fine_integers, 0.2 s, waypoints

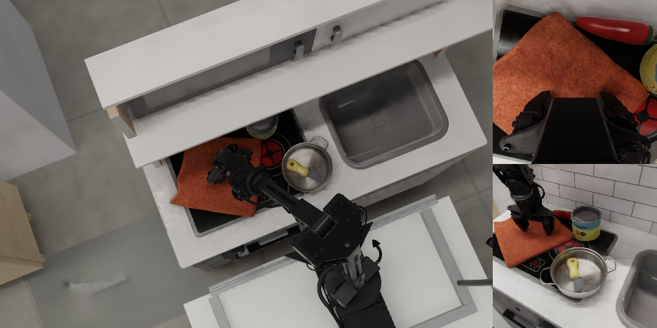R 290 129 24, 20 6 -98, 24 -97 -1, 56. Camera 47 179 1339, 18 -6 -98, -37 -93 -1
28976,12852,2366,-30683,-3670,-3288,5600

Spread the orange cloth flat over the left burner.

28583,12447,3950,-30800,-3552,-3013,5600
